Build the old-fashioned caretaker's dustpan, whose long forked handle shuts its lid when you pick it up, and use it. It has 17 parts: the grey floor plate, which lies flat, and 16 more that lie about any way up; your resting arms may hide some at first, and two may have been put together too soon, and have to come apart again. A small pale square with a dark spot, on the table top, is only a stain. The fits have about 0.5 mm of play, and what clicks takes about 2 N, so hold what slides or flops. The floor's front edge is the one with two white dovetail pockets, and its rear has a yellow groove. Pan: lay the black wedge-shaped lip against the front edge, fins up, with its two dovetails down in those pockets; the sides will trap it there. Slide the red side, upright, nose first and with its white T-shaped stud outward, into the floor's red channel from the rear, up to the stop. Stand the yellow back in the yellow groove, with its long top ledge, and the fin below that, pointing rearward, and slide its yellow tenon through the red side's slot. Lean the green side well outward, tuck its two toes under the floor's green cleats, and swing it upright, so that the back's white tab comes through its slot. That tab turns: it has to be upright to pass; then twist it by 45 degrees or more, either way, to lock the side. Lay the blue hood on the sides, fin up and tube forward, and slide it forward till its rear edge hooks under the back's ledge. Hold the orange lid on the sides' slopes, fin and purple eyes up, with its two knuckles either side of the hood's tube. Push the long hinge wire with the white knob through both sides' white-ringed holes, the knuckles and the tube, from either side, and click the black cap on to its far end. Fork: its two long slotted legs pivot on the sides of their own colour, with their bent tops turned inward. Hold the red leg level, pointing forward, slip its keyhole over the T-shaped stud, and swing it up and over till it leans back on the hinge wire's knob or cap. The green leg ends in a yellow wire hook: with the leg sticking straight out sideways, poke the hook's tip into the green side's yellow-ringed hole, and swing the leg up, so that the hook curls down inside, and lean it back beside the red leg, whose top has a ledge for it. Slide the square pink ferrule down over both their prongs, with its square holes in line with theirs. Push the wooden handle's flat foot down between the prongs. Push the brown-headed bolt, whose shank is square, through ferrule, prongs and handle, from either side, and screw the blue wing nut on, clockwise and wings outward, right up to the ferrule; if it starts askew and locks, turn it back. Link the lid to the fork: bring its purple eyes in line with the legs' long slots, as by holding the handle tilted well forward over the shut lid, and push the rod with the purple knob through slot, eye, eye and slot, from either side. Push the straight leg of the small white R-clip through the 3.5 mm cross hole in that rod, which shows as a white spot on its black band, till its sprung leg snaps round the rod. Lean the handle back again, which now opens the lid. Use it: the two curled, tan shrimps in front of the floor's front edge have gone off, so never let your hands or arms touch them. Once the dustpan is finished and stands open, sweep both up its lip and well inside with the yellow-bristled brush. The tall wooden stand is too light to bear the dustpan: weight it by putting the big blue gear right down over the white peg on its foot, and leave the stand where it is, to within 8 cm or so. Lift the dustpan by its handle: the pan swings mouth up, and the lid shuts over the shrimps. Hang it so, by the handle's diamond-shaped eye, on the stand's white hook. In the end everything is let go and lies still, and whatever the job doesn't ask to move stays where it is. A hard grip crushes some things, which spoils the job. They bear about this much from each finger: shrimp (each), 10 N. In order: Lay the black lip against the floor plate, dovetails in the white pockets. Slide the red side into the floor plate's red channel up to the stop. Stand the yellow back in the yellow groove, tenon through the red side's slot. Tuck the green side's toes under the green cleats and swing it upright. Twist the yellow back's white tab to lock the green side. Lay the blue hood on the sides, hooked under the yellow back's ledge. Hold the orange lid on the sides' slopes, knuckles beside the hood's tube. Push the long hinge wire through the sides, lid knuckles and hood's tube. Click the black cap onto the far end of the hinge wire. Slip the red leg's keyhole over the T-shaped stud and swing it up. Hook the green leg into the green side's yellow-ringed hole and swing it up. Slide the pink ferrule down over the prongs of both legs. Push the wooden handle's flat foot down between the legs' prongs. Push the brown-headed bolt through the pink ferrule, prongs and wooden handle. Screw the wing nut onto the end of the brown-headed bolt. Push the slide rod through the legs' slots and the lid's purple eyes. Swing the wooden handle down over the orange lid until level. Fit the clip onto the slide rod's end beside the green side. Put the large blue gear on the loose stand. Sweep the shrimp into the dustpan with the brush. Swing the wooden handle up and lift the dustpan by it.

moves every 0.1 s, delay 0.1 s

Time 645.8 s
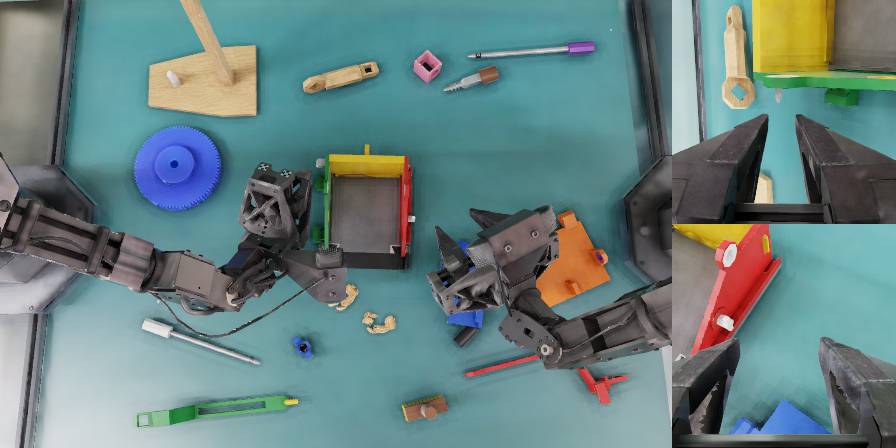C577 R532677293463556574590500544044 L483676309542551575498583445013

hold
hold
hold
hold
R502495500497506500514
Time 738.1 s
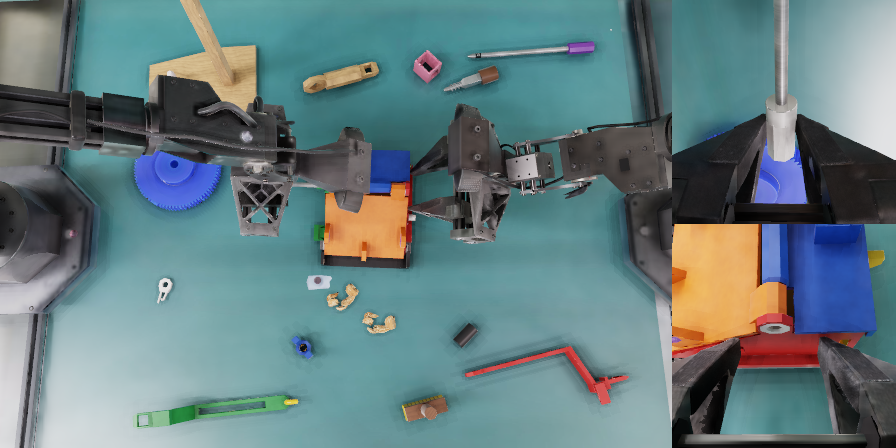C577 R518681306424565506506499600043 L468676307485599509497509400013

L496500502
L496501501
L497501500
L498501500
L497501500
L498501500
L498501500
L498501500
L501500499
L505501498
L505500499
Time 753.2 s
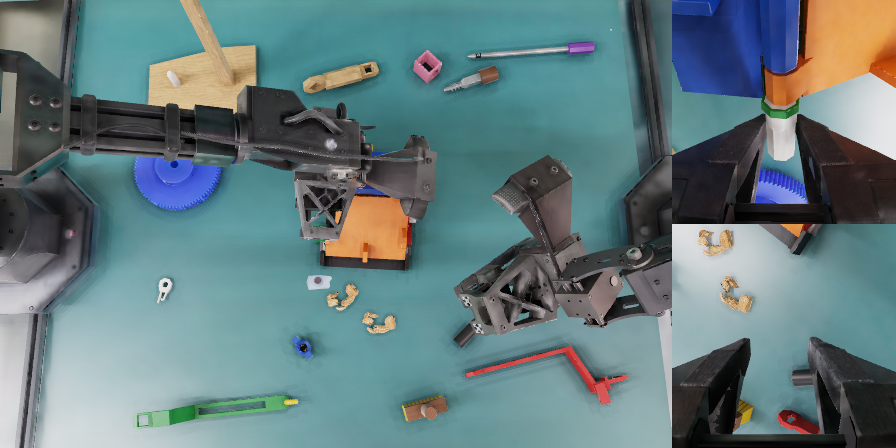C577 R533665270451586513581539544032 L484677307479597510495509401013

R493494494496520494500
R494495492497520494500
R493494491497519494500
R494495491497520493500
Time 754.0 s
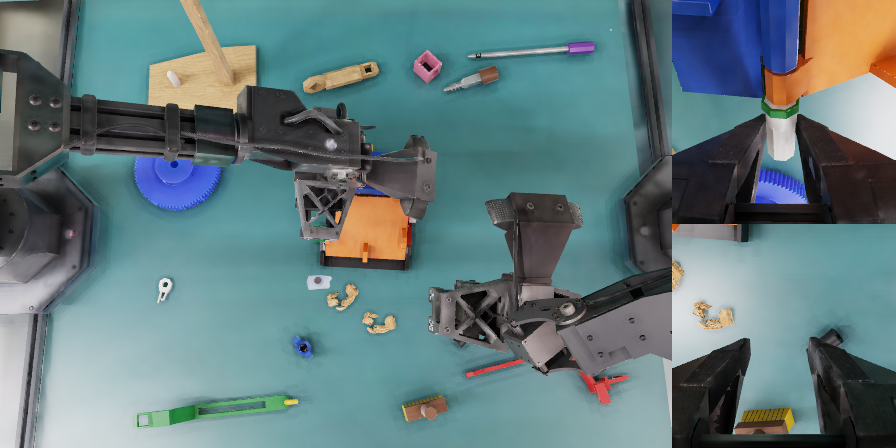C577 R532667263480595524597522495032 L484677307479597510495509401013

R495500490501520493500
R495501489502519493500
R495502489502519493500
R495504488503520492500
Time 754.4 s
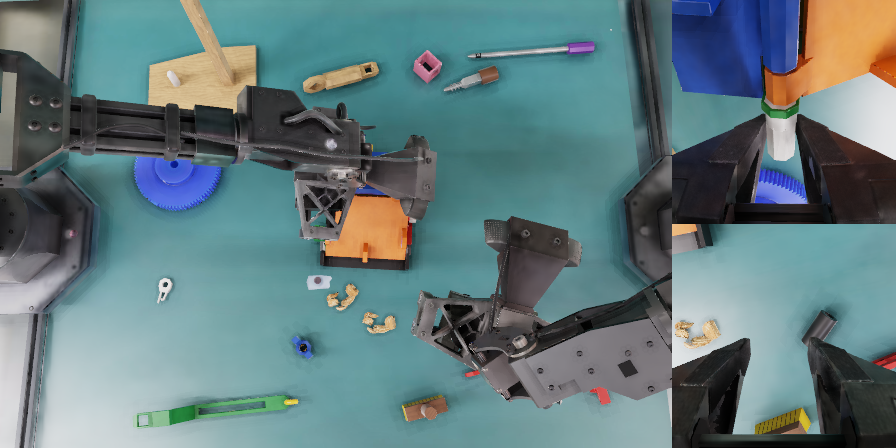C577 R531670259497596528595512471032 L484677307479597510495509401013

R495505488504520492500
R495506489505519492500
R496506489505519492500
R496506489505517493500
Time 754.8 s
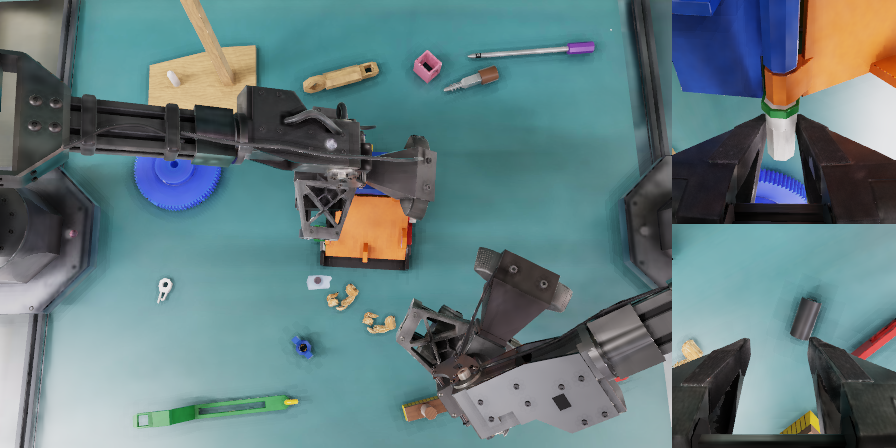C577 R530675255516593532586503449032 L484677307479597510495509401013

R496505491505515494500
R496503493505512495500
R496498495503508497500
R496497497502506498500
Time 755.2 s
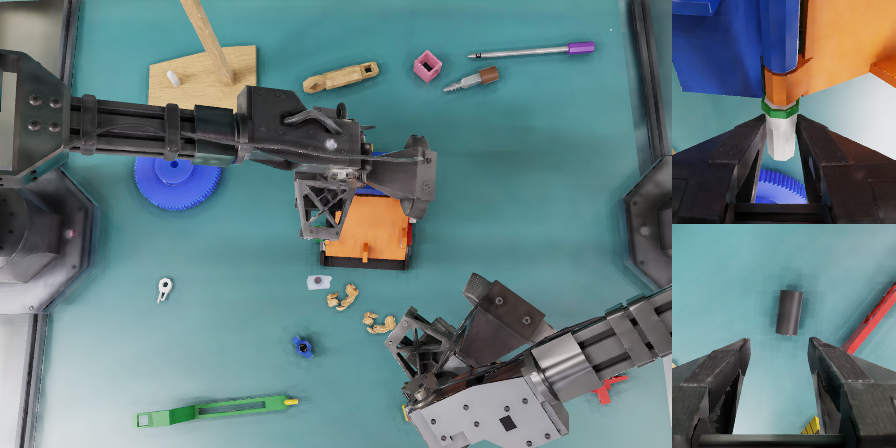C577 R530679253528590534578499438032 L484677307479597510495509401013

R496497497503506499500
R496498497503507499500
R495498496503507498500
R496498496503507498500
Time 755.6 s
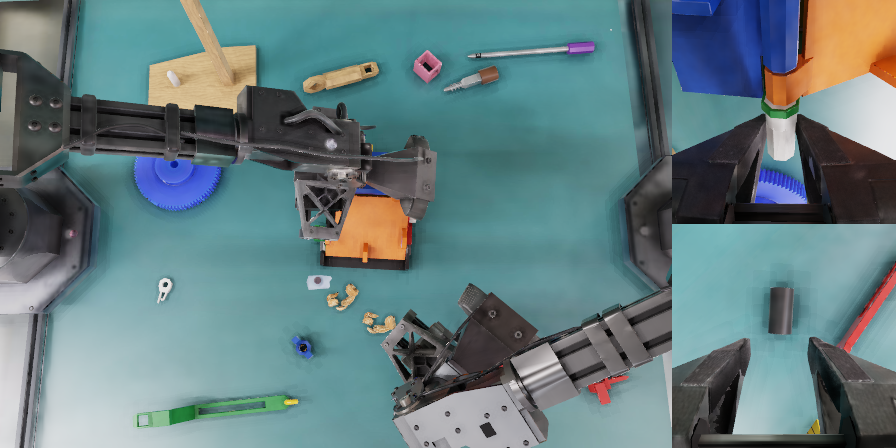C577 R530682251534588534574498433032 L484677307479597510495509401013

R495496497502506499500
R495494499501503500500
R495492500
R495490500
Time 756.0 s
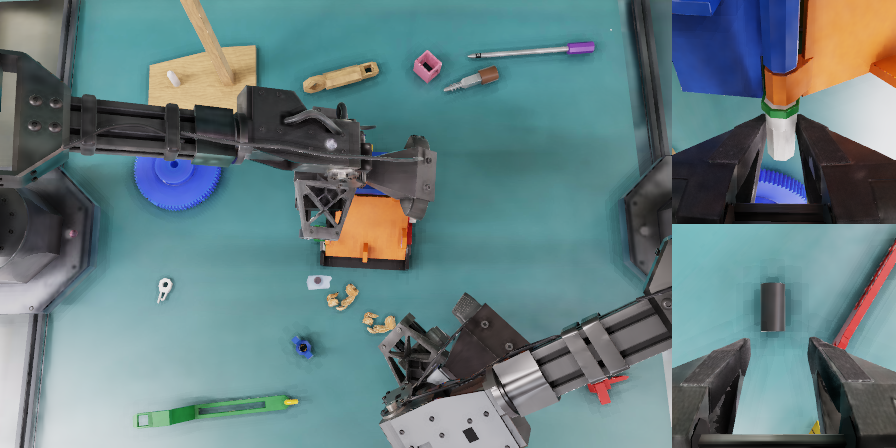C577 R530684250538586535571497429032 L484677307479597510495509401013

R495490501
R495490500
R495490500
R496492501
R497493501
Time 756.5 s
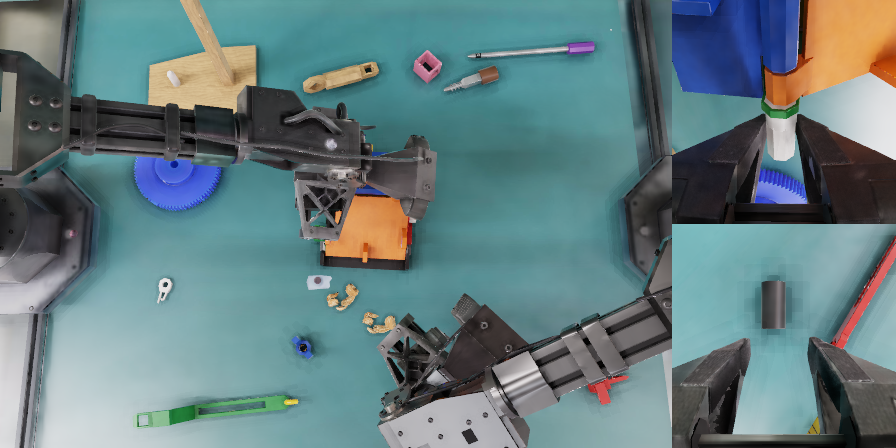C577 R530683250538586535570497429032 L484677307479597510495509401013

R497495501
R498495500
R499496500
R499498500
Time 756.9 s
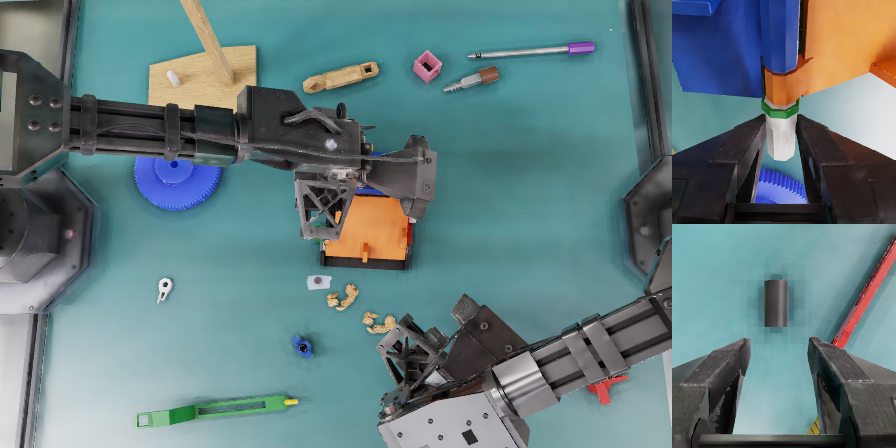C577 R529682250538586535570498429032 L484677307479597510495509401013

hold
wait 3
R502506504
R505513507
R506513507
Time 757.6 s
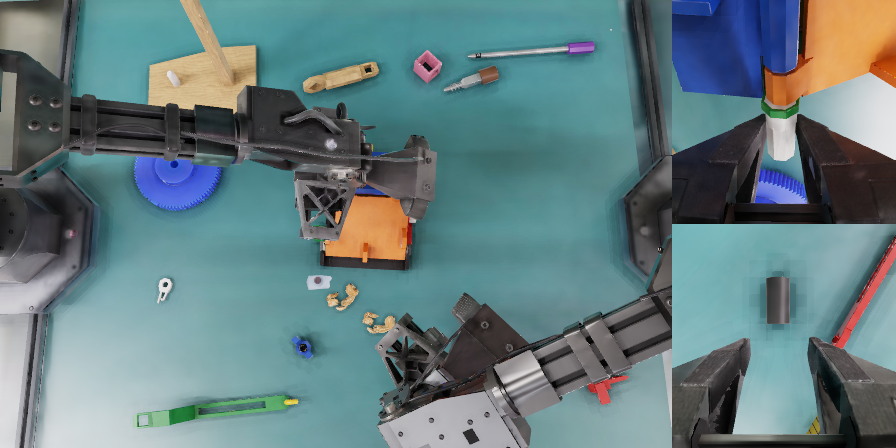C577 R529682250536587534570498429032 L484677307479597510495509401013

R507514507
R508513506
R508512506
R507512506
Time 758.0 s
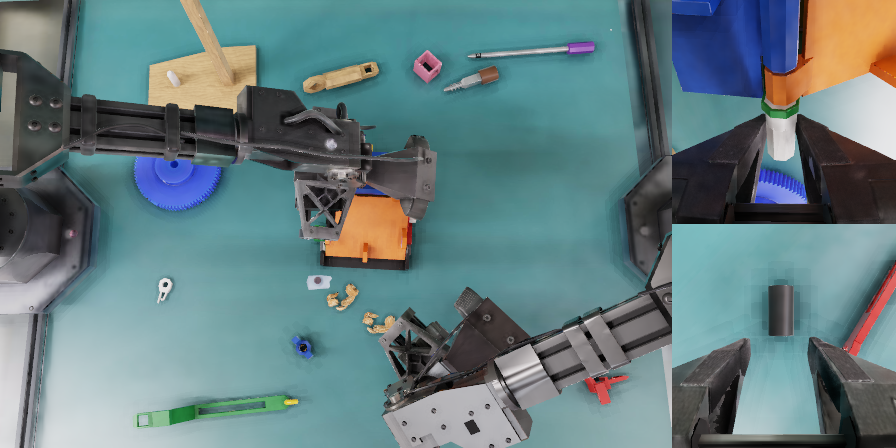C577 R530686252536587534570499429032 L484677307479597510495509401013

R507511506
R507511506
R508511506
R508511506
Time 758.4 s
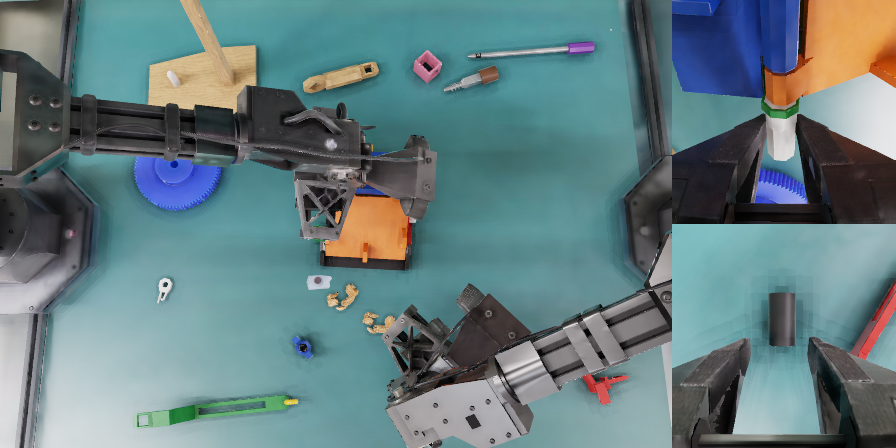C577 R531688253536587534570499429032 L484677307479597510495509401013

R508511505
R507509504
R506507504
R506506504
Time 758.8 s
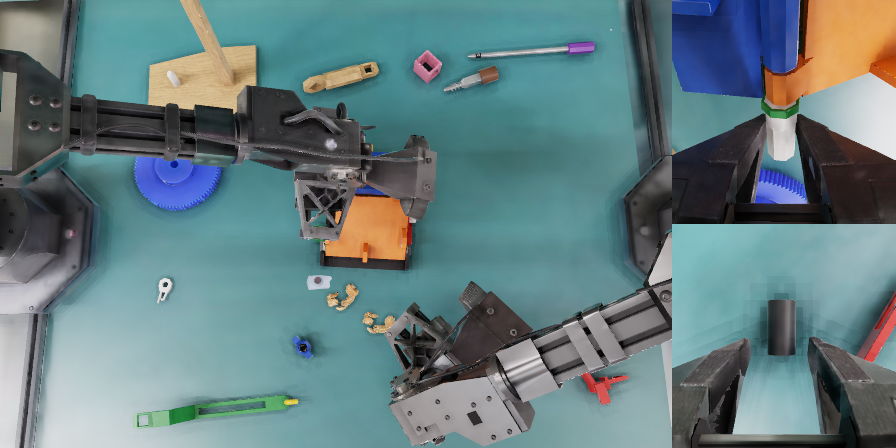C577 R532690254535587534570499429032 L484677307479597510495509401013

R506505503
R504504502
R503503501
R501503501
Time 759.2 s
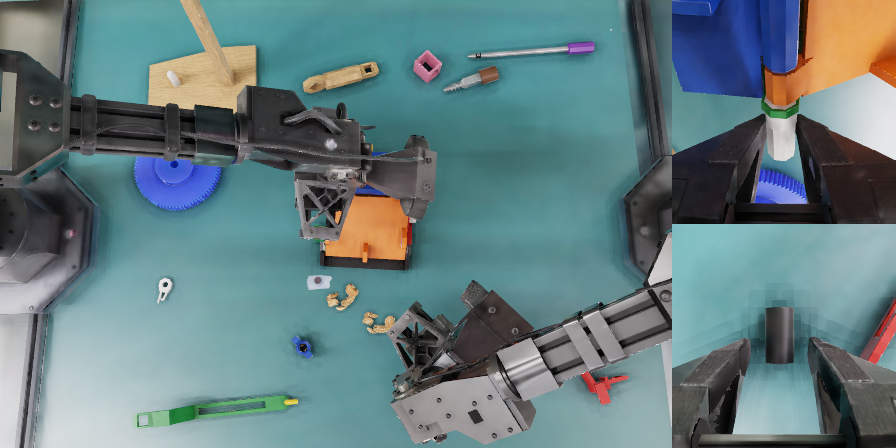C577 R532690254536587534570499429032 L484677307479597510495509401013

R501502501
R501502500
R501502500
R501502500
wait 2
R500501500500501500468
R500501500500501500468
R501501499500500500482
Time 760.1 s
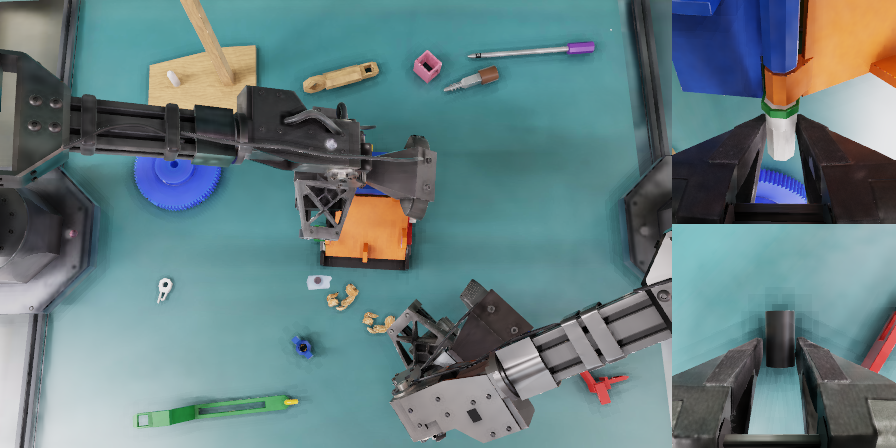C577 R532691255537586535570499429017 L484677307479597510495509401013

R502501498500500500485
R501501498500500500485
R501501499500500500485
R501493499
R501484499
R500475500
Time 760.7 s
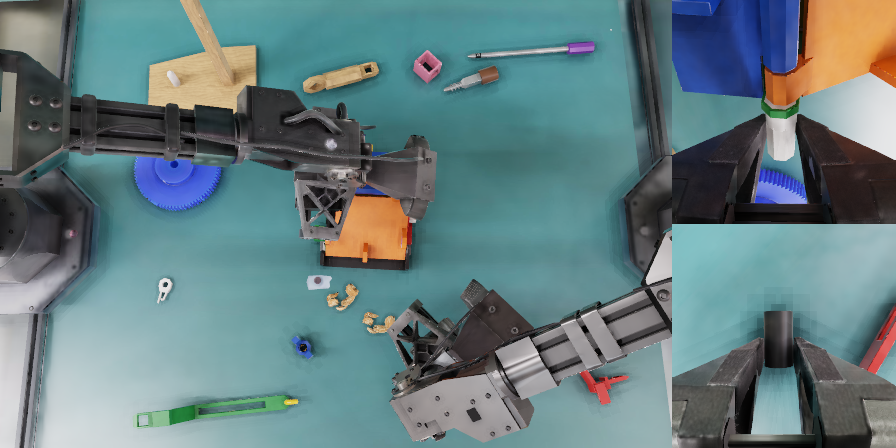C577 R533690255538586535569498428015 L484677307479597510495509401013

R497467499
R495472498499499503490
R493480497498499503490
R493486497498498503490
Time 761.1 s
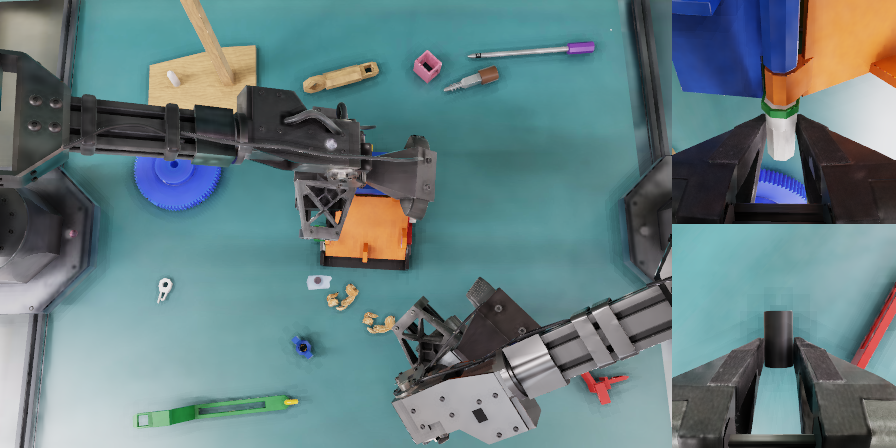C577 R535685255540585535569498427015 L484677307479597510495509401013

R493487498498498503490
R493488498498499504490
R493488498499499504490
R494491498499499503490
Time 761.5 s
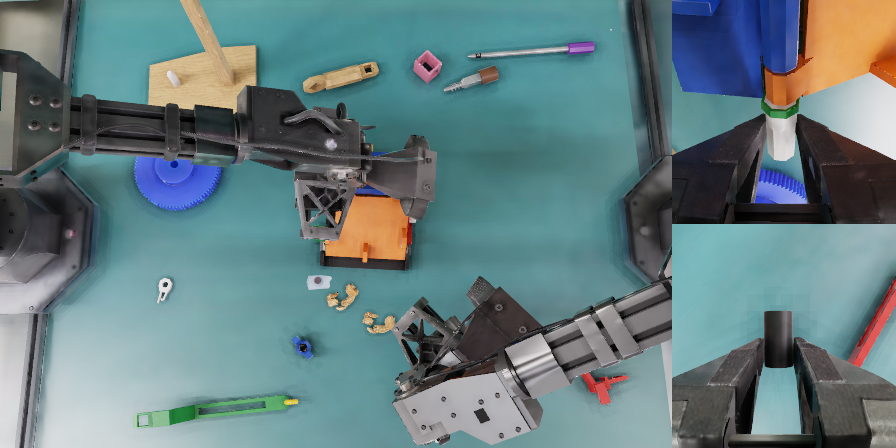C577 R534683255538586535569498428015 L484677307479597510495509401013

R496495499
R498498500
hold
hold
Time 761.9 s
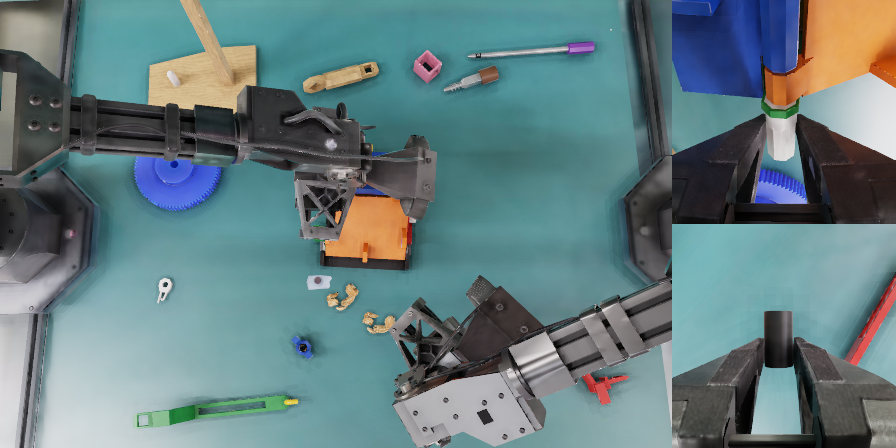C577 R533682255537586534570498428015 L484677307479597510495509401013

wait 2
R498492506500493500490
R495485513501485499490
R495484518502480499490
R498488522503479498490
R500492524503479497490
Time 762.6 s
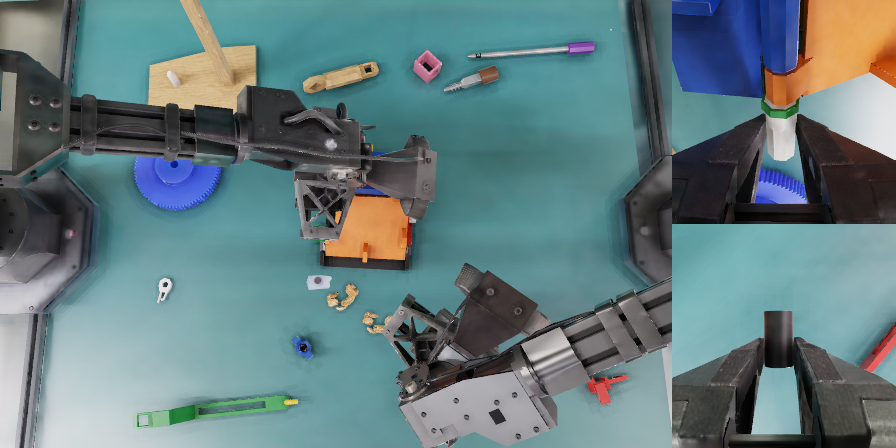C577 R531677259529586542584498446015 L484677307479597510495509401013

R500495525503478497490
R501497525504478497490
R501497526505479496490
R501497525505479496490
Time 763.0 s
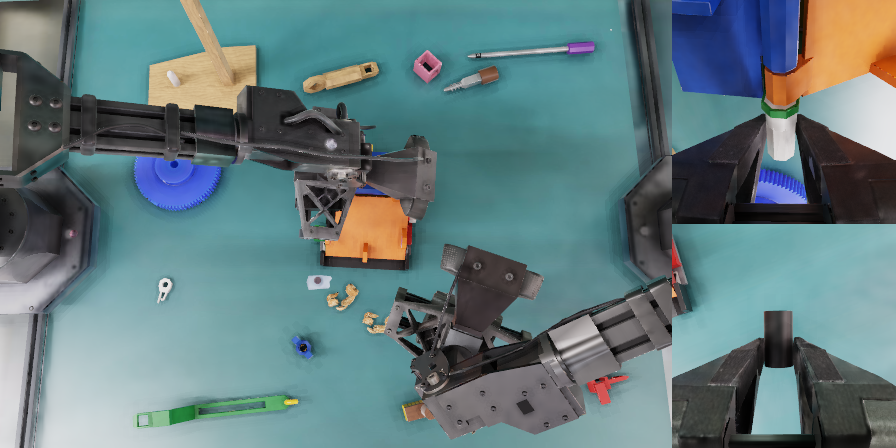C577 R531674267518584551596497471015 L484677307479597510495509401013

R501498525505479495490
R500499525505479495490
R500499525506479494490
R500499525507479494490
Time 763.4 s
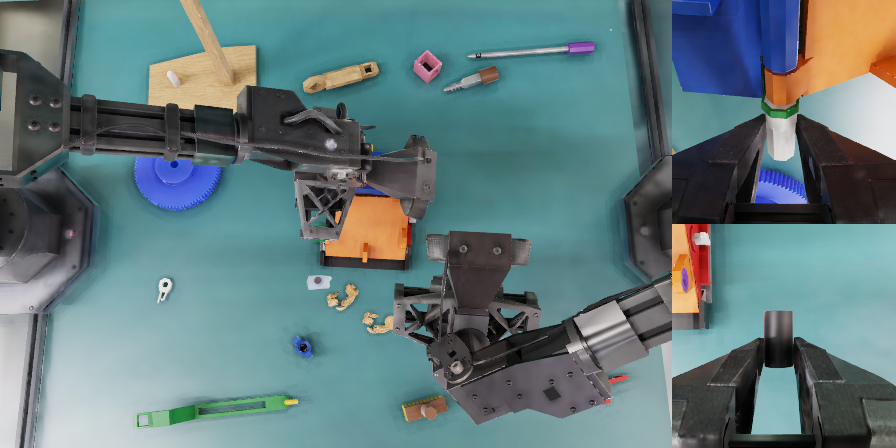C577 R531672274509581558600493494015 L484677307479597510495509401013

R501499524507479493490
R501500523507480493490
R501500522507480493490
R501500521507480492490
